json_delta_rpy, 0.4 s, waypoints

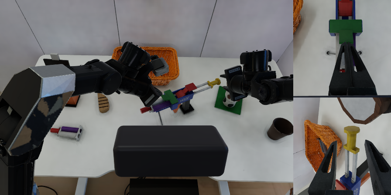R 437 -253 150, 71 15 -69, -63 -30 -71, 39. L 358 -15 180, 31 -63 -71, -90 -43 -1, 3. Camera -39 20 694, 59 1 -80, 1 -100 0

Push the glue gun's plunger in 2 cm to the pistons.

{"right": {"position": {"x": 8.0, "y": 2.1, "z": -8.0}, "rotation": {"roll": -0.1, "pitch": 0.0, "yaw": -0.3}, "grip": 0.42}, "left": {"position": {"x": -6.1, "y": 9.9, "z": -2.0}, "rotation": {"roll": -2.5, "pitch": 1.4, "yaw": -0.4}, "grip": 0.33}}
